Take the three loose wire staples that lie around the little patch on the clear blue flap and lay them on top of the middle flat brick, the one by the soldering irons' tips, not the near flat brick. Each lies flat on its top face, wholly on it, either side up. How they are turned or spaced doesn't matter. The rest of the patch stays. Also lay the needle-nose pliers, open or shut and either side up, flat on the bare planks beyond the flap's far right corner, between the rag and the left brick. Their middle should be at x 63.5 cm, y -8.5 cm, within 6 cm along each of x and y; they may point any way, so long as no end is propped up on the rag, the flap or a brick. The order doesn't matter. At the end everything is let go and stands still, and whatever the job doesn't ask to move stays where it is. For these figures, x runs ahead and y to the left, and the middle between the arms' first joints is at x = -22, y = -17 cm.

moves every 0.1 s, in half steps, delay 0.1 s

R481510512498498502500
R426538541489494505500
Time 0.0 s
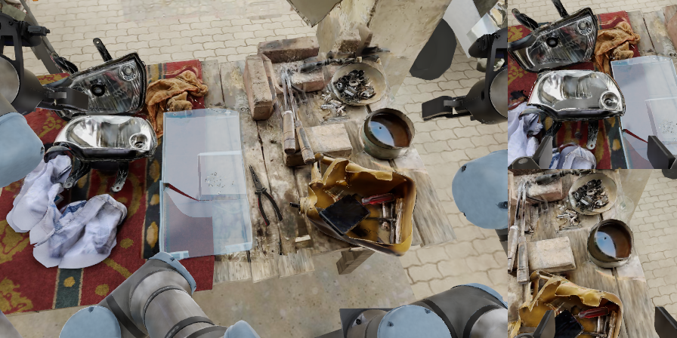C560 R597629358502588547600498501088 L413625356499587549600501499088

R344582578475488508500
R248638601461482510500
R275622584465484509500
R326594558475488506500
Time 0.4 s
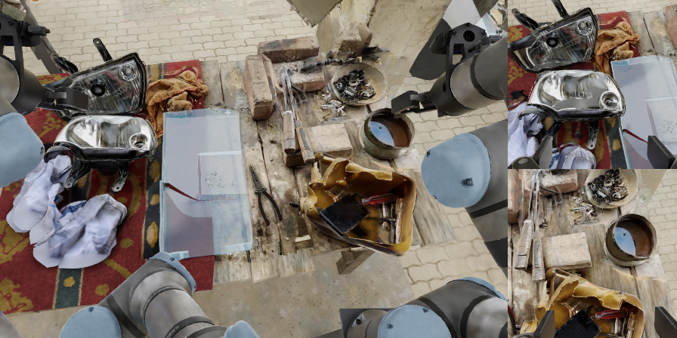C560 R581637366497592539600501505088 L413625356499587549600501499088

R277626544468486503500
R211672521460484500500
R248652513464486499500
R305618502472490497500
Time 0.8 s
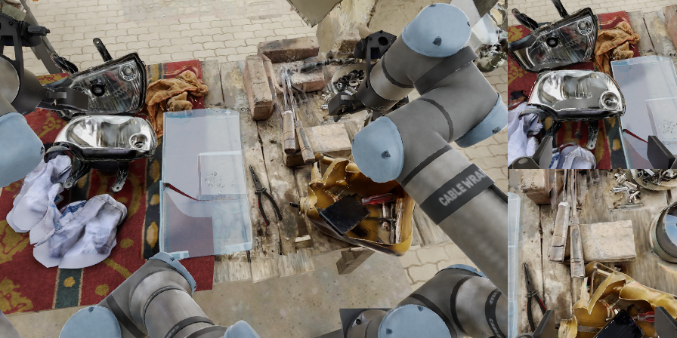C560 R554653373494597525599504511088 L413625356499587549600501499088

R280644473470490493500
R256672445467488489500
R294648449473490491500
R296654431471490487500
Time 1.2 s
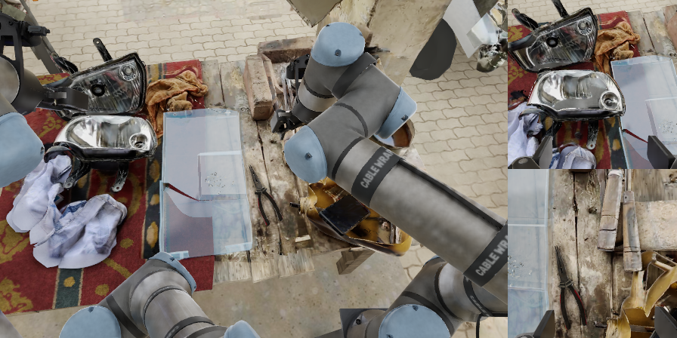C560 R527671371495599512599503515088 L413625356499587549600501499088

R341626435477492490500
R388590449485494493500
R429556465490496495500
R462530480
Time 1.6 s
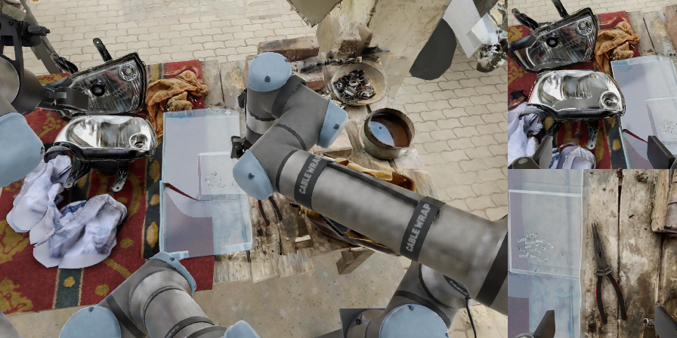C560 R506686364499600501598500518088 L413625356499587549600501499088

R479514490
R488506495
R494502499
hold
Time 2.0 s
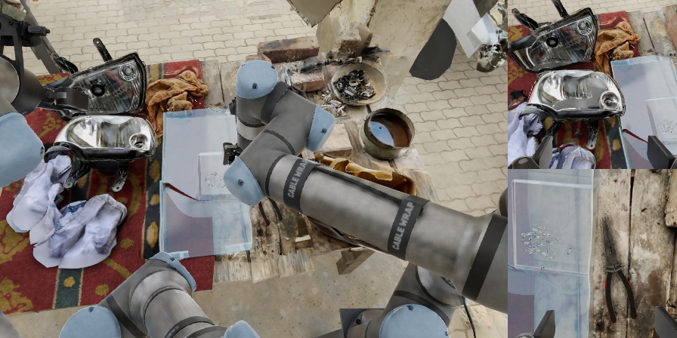C560 R503689362500600500598500519088 L413625356499587549600501499088

hold
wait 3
R502514504502498500500
R505550514504492502500
R512598525510484503500
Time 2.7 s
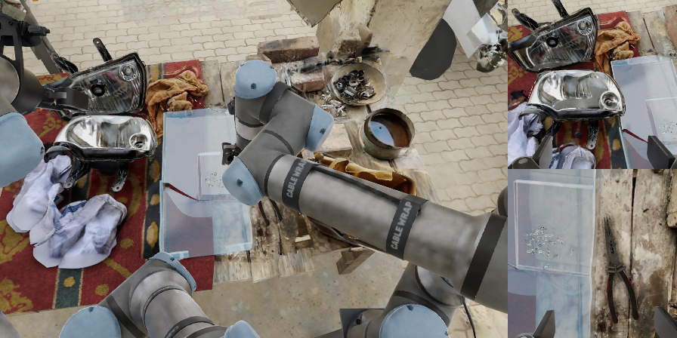C560 R502690362500600500598500520088 L413625356499587549600501499088

R523644532514474503500
R535670533516470503500
R544668528516468503500
R542638520514474503500
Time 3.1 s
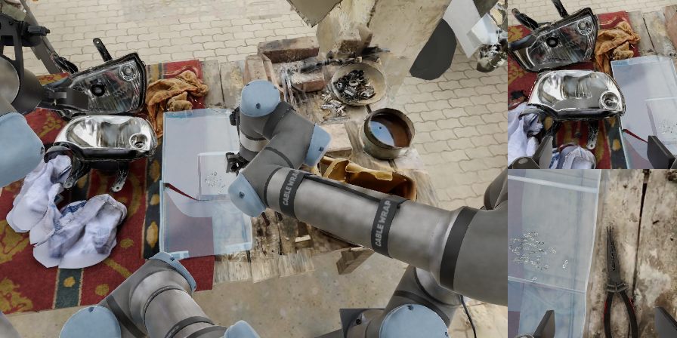C560 R504704366498600505596501528088 L413625356499587549600501499088

R533594511510482501500
R522558506506488501500
R514530501504494500500
R508516501
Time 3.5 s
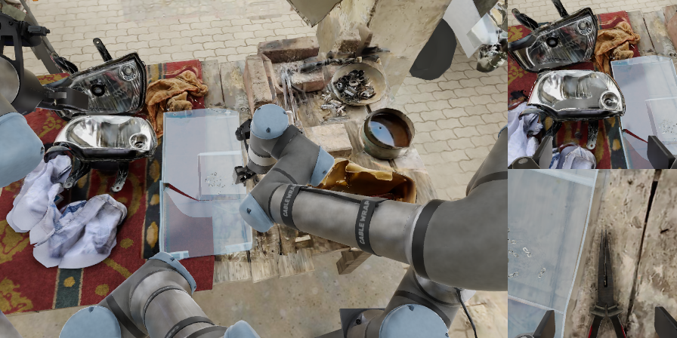C560 R508717367496599509593500537088 L413625356499587549600501499088

R506508501
R504506500
R504504500
hold
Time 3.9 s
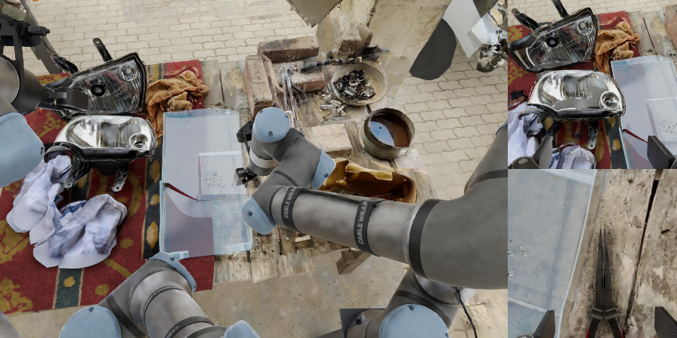C560 R508719368496599510593500538088 L413625356499587549600501499088

hold
hold
hold
hold
R498502502502500500460
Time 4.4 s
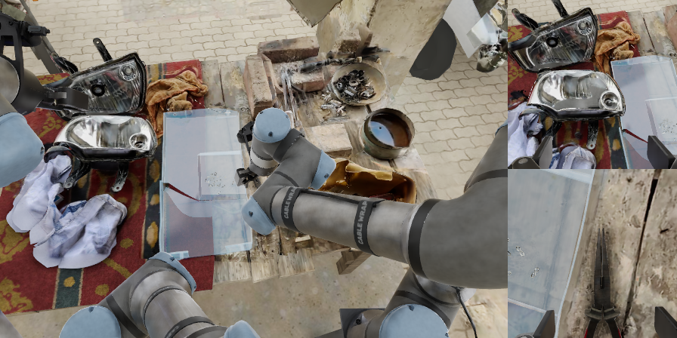C560 R509719368496599510593500538088 L413625356499587549600501499088

R497504506506500503460
R495508508512500505460
R493512509516500505490
R493516511517500508460
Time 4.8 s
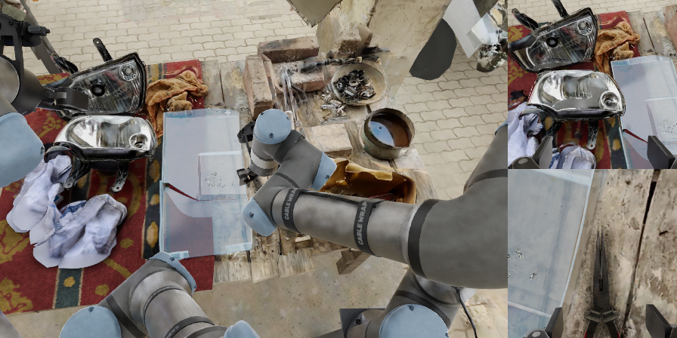C560 R509719368495599512593500538068 L413625356499587549600501499088

R493518511517500508474
R493520511517500508487
R493522511516500505487
R495526508512500505500
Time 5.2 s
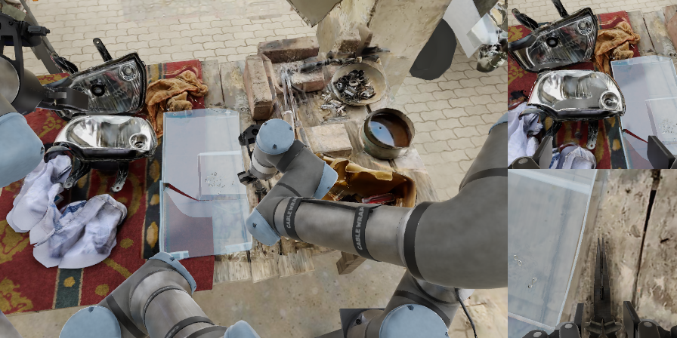C560 R508721370492598519593500538037 L413625356499587549600501499088

R495530506510500503500
R496532504506500503500
R498532502
R498528500
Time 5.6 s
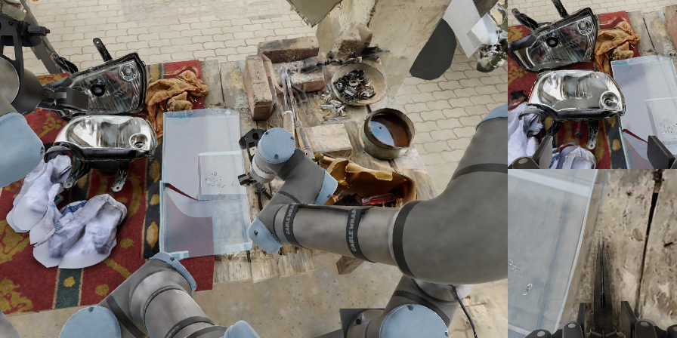C560 R508725371491597523593500537035 L413625356499587549600501499088

R498524500
R498518500
R498514500
R498508500500500500466
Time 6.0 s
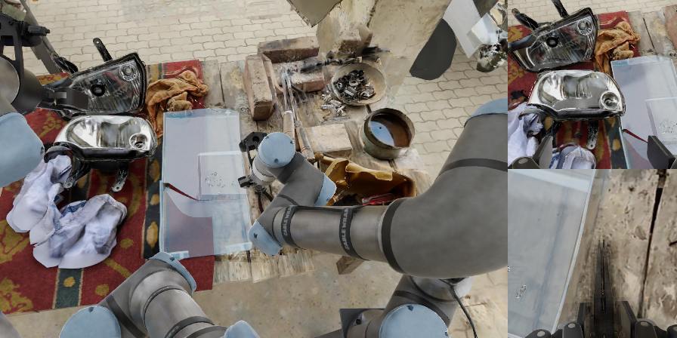C560 R508728371491597524593500537035 L413625356499587549600501499088

R498506498500500500466
R498502498500500500466
hold
R498500500500500500478
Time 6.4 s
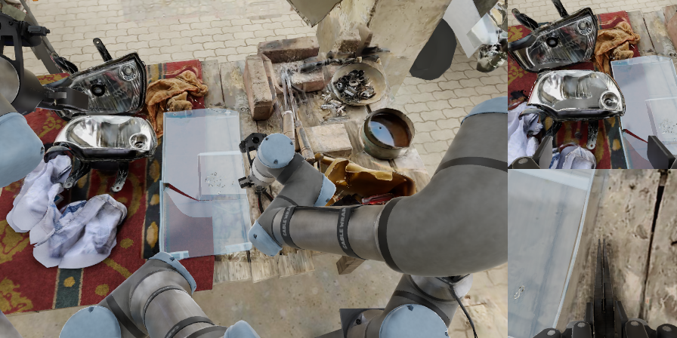C560 R508729371491597524593500537020 L413625356499587549600501499088

R498500500500500500481
R498500500500500500481
R498500500500500500481
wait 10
R500494500
R500488500
R500476500
R500464502
R498454504
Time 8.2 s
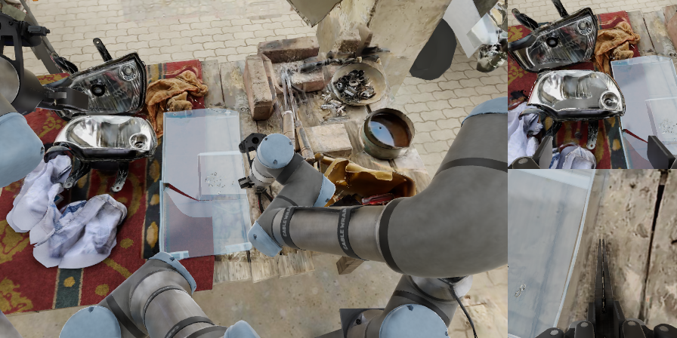C560 R508728370491597524593499537019 L413625356499587549600501499088

R498450504
R500456504
R493456505
R487458509
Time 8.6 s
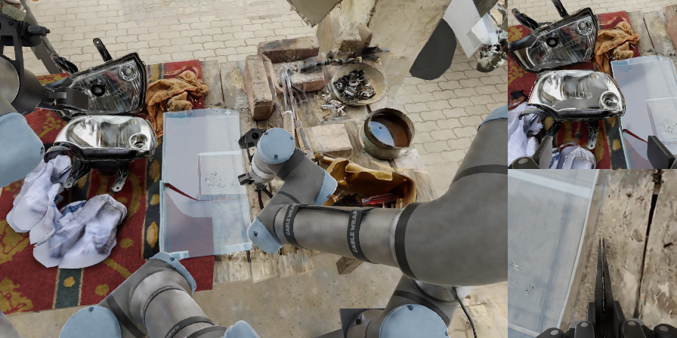C560 R507723371491597524593499537019 L413625356499587549600501499088

R481456510
R479458510
R481466508
R487476507
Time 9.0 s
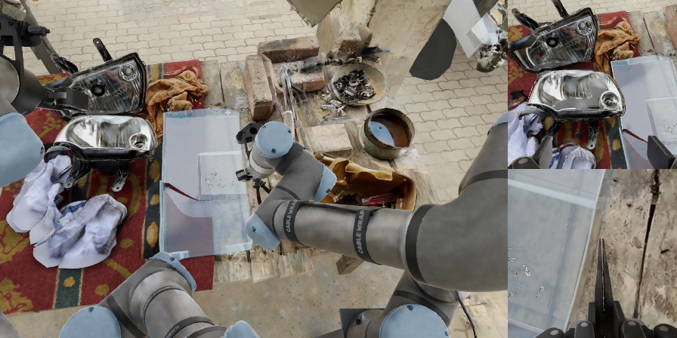C560 R506719371491597524593499537019 L413625356499587549600501499088

R491484505
R496490504
R498492502
R498494502
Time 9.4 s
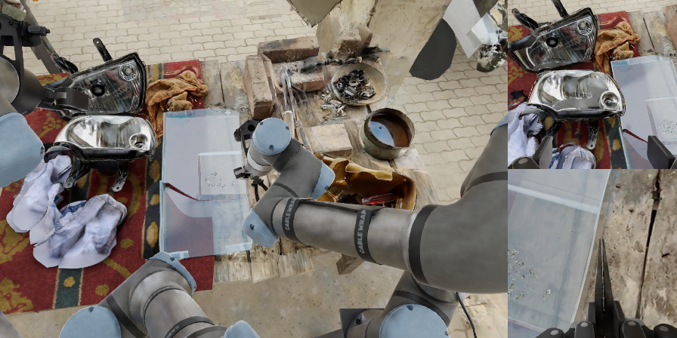C560 R505717372491597524593500537019 L413625356499587549600501499088

R498494502
R500496502
hold
hold
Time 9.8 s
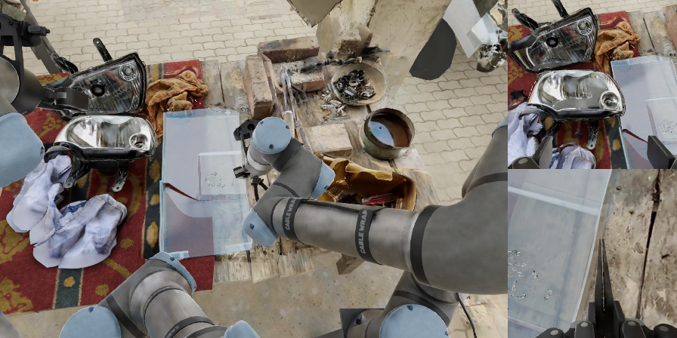C560 R504716372491597524593500537019 L413625356499587549600501499088

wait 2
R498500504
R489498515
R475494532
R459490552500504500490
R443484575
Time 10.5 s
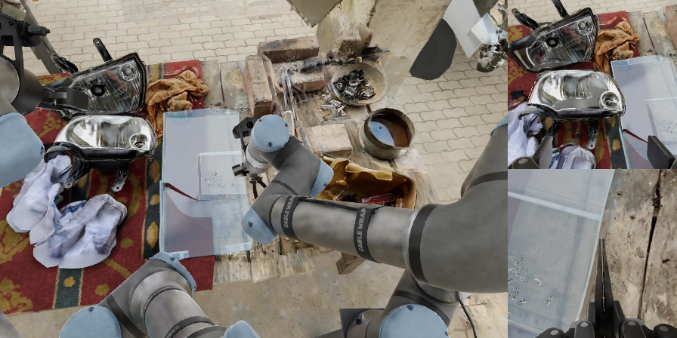C560 R503715374490597524593500537019 L413625356499587549600501499088

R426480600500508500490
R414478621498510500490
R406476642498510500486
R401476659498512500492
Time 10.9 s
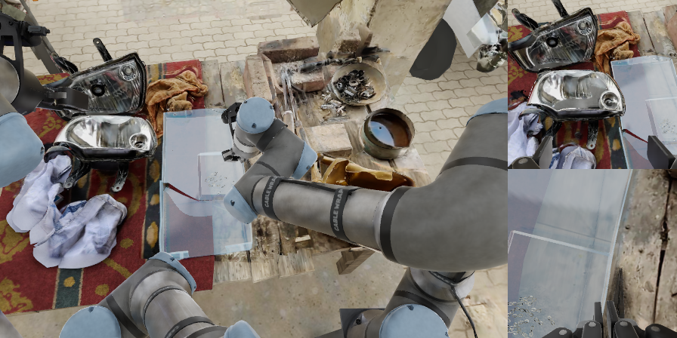C560 R495712385491596525594500535005 L413625356499587549600501499088

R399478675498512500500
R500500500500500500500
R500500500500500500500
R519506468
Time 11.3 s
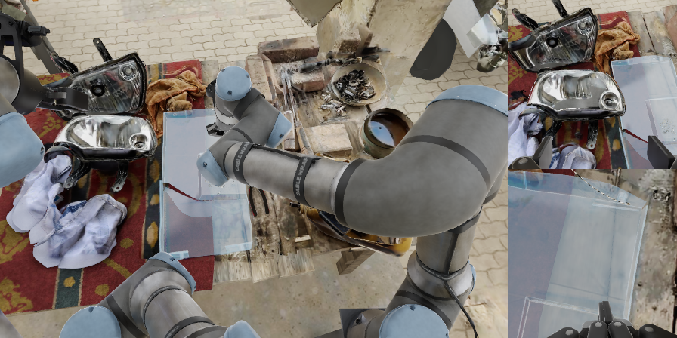C560 R485710401492597525595500531000 L413625356499587549600501499088

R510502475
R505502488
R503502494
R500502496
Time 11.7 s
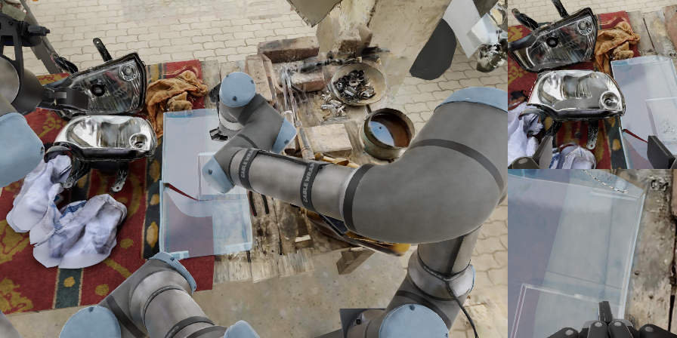C560 R487710397491597525595500532000 L413625356499587549600501499088

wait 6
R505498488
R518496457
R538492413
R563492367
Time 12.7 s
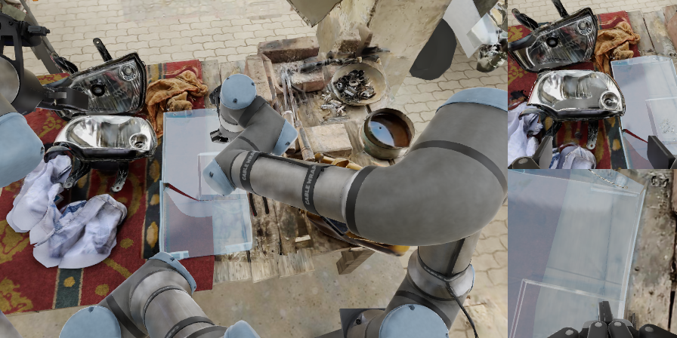C560 R488710395492597525595500532000 L413625356499587549600501499088

R586496331
R606504311
R618514312
R614520332500498498500
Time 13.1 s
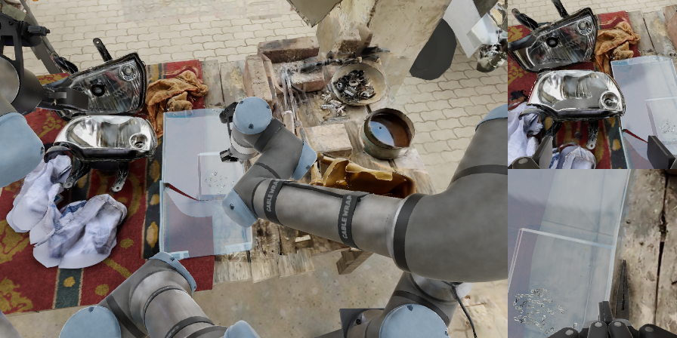C560 R497709377492597525595500532000 L413625356499587549600501499088

R594522370
R566516414
R541512450
R521506474
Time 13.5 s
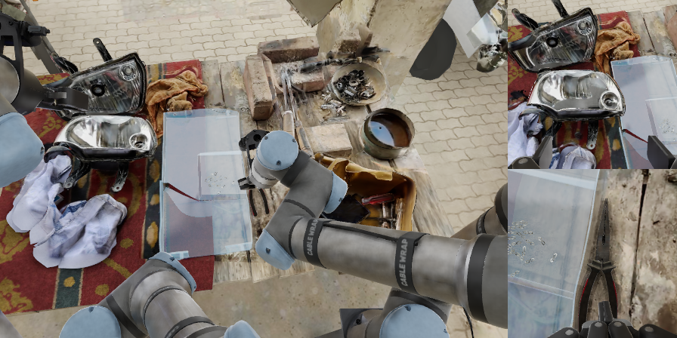C560 R508711360492597525595500532000 L413625356499587549600501499088

R509504489
R505502494
hold
hold
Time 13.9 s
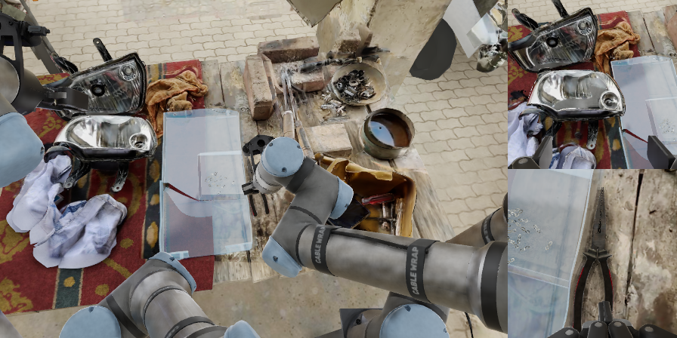C560 R510712357492597525595499533000 L413625356499587549600501499088

hold
hold
hold
R500508502500498500523
R502514502500498500523
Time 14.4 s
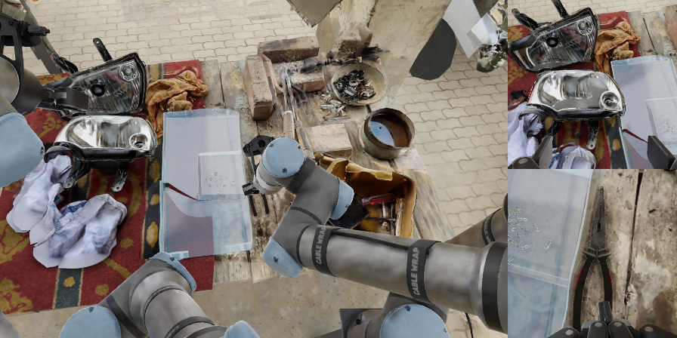C560 R510712357492597525595499533000 L413625356499587549600501499088

R504526502500496500523
R508534501500496500523
R510542501498494500511
R510546501
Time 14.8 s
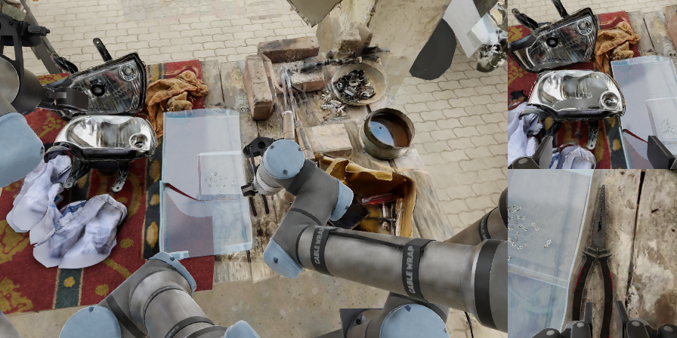C560 R511714357492596525594499534024 L413625356499587549600501499088

R508538501
R508540499
R506542499500496500500
R506536499
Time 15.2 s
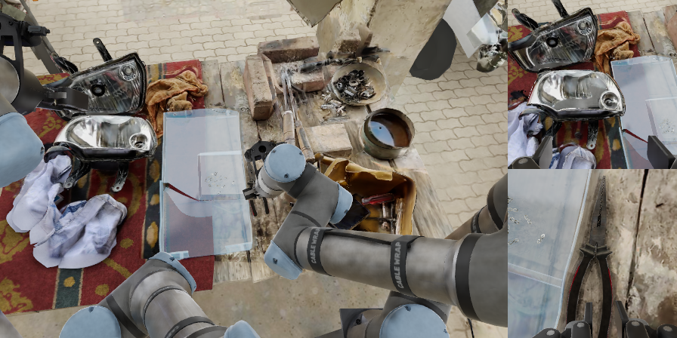C560 R511719358491597524593500536023 L413625356499587549600501499088

R504536500
R504534500
R502534500
R502536500
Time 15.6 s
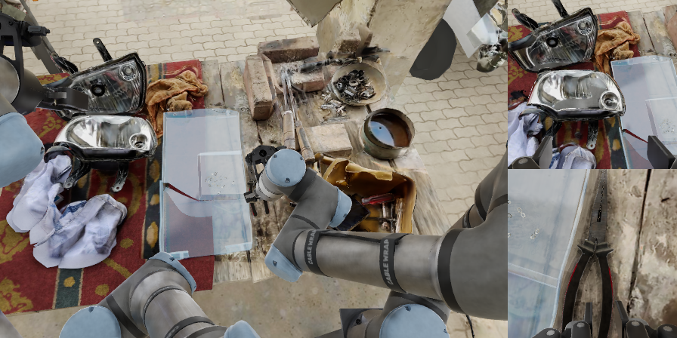C560 R512723357491597524593500537023 L413625356499587549600501499088

R502532500
R502528500
R502522500
R502516500
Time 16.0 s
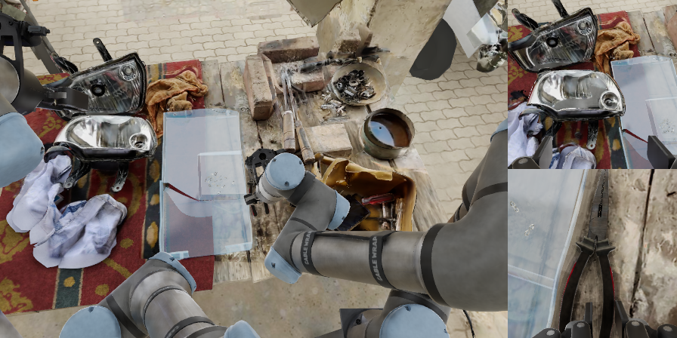C560 R512727358491597524593500537023 L413625356499587549600501499088

R502510500500500500477
R502506500500500500477
R502504500500500500477
R502504500
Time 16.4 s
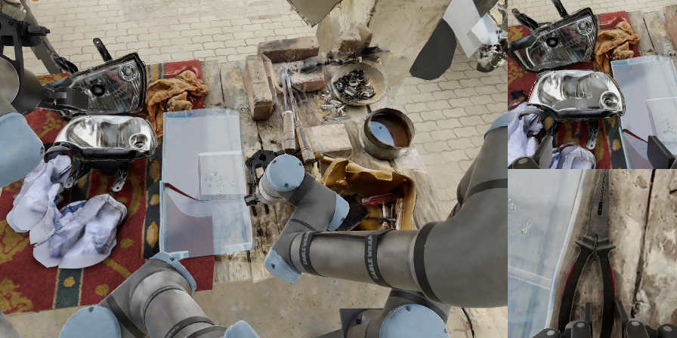C560 R512728358490596525593500537021 L413625356499587549600501499088

R502502498498500500482
R502502498498500500482
R502502498498500500483
hold
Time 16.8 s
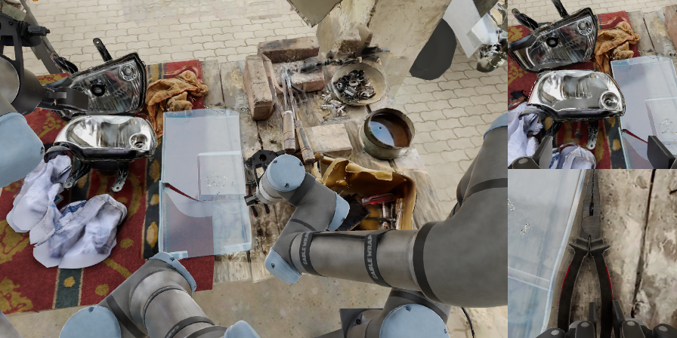C560 R512728358490596525593500537018 L413625356499587549600501499088

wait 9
R502496498
R502490498
R502478498
R500468500
R498456504
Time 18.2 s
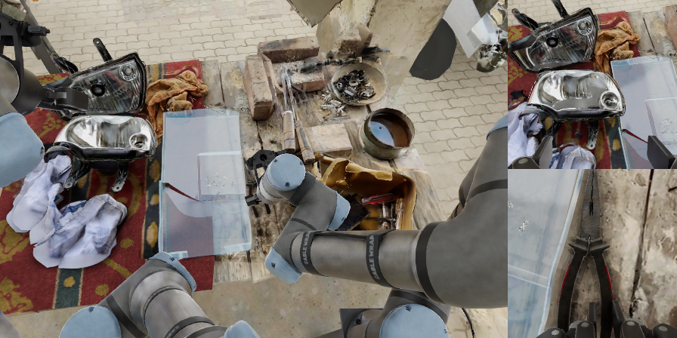C560 R512728357491597524593500537018 L413625356499587549600501499088

R498452504
R498456504
R491458505
R485458507
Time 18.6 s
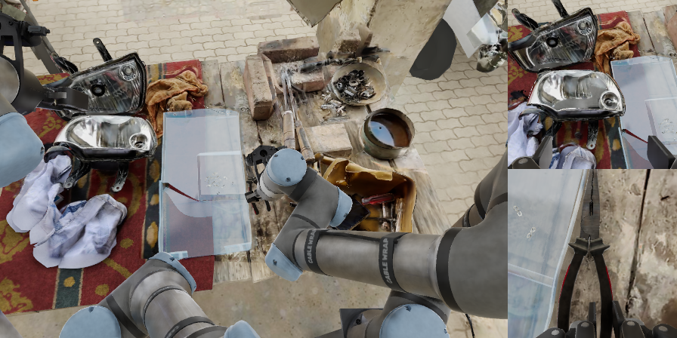C560 R512723357491597524593500537018 L413625356499587549600501499088

R479458508
R477460510
R481468508
R486478505
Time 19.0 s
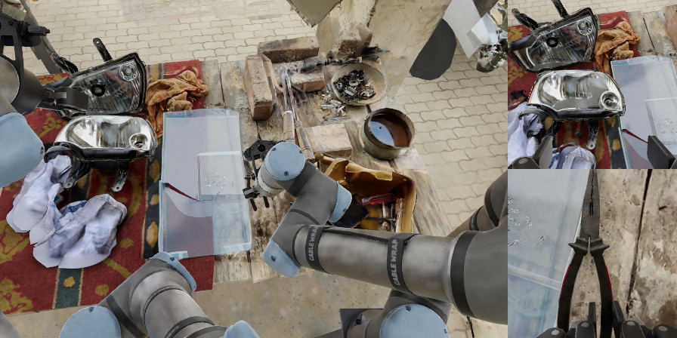C560 R511718358491597524593500537018 L413625356499587549600501499088

R492486503
R494490501
R496494502
R496494502
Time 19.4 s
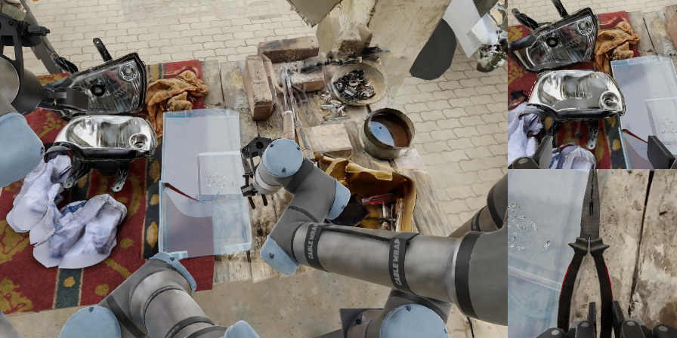C560 R510717359491597524593500537018 L413625356499587549600501499088

R496496500
hold
hold
hold
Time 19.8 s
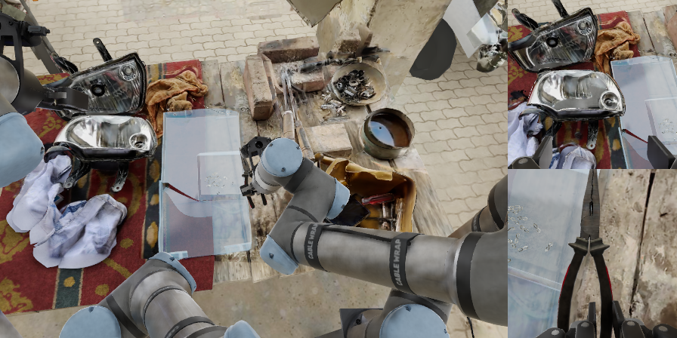C560 R509716359490597524593500537018 L413625356499587549600501499088

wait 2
R497500506
R486496519500502500490
R468488541500504500490
R449484570500506498490
R428478600500508498490
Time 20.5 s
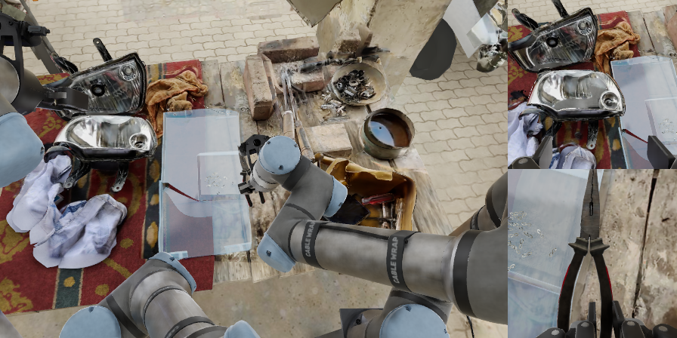C560 R507715361490597524593500536018 L413625356499587549600501499088

R414474629500512498490
R401472657500514500490
R395474683500516500490
R395476703500516500490
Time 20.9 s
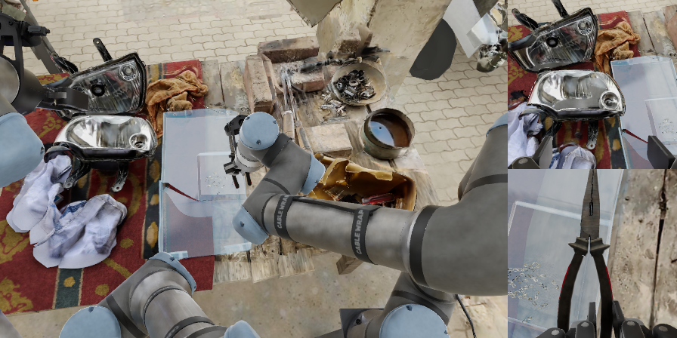C560 R497712375492597525595500532018 L413625356499587549600501499088

R399482722500518500490
R408490732500518500490
R421500740498518500490
R437508741498520500490
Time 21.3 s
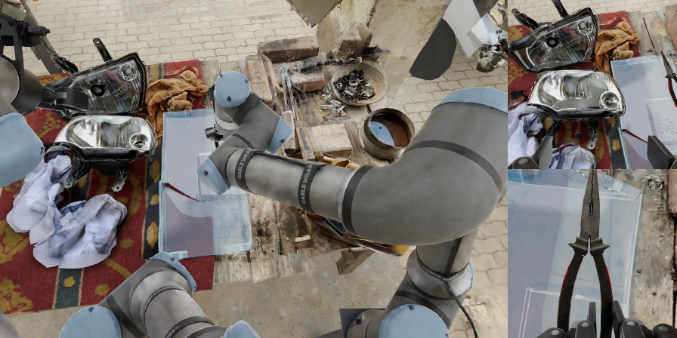C560 R484709401493596526597500525018 L413625356499587549600501499088

R454516737498518500490
R471524728500518500490
R486530714500518500490
R500534693500516500490
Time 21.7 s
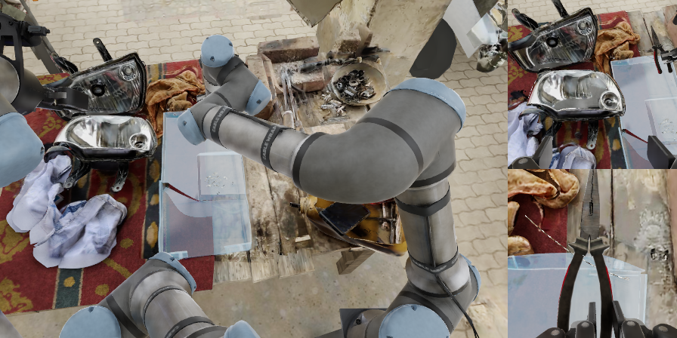C560 R477710429495597526598500518018 L413625356499587549600501499088

R510534670500514498490
R517534644498512498490
R517530614498510500490
R516524582498508500490
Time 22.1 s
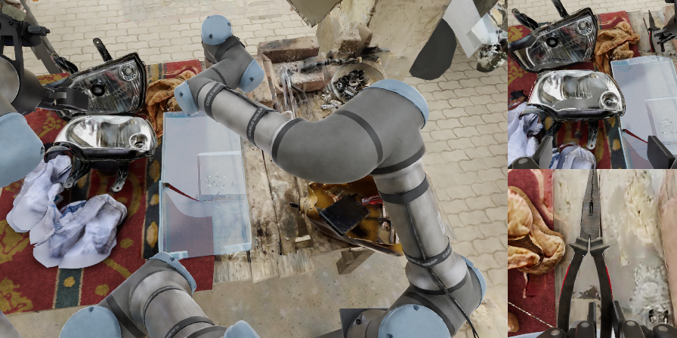C560 R477713450497597526599500512018 L413625356499587549600501499088

R513518553
R509514529
R507510515
R505508509
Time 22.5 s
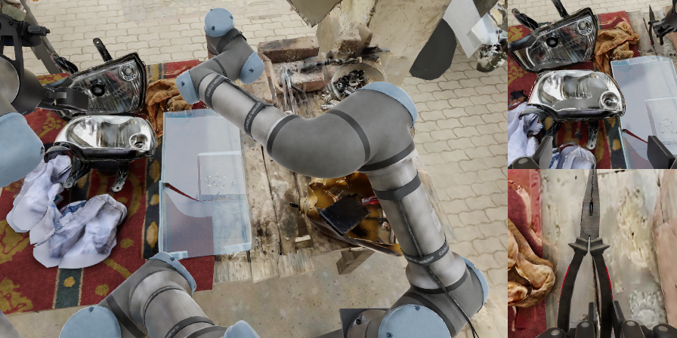C560 R478715458498597526600500509018 L413625356499587549600501499088

R504506504
R504506502
R502506500
R502504500
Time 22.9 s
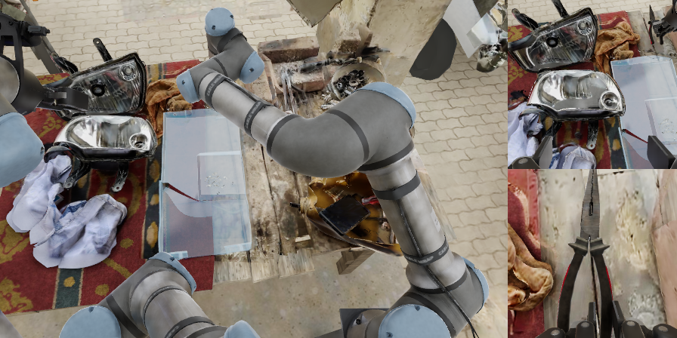C560 R479715459498597526600500509018 L413625356499587549600501499088

hold
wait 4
R500512500
R500524500
R500524500
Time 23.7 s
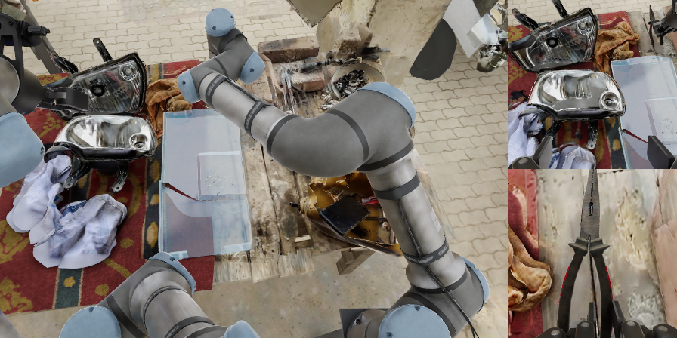C560 R479716459498597525600500509018 L413625356499587549600501499088

R500532500
R500538500
R500530500
R500536498
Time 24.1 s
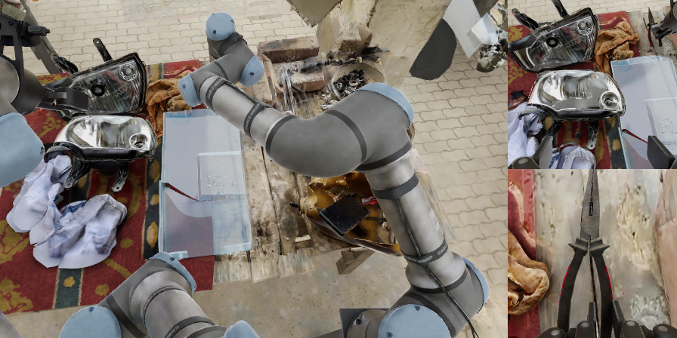C560 R479719459498597525600500509018 L413625356499587549600501499088

R500538498
R500532498
R500532500
R500534500
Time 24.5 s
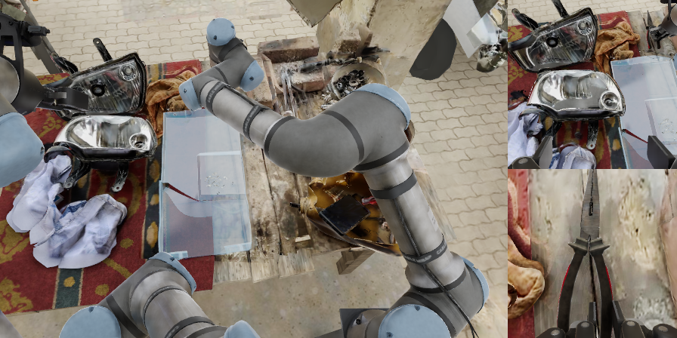C560 R479723459498597525600500509018 L413625356499587549600501499088

R500532500
R500530500
R500524498
R500518498
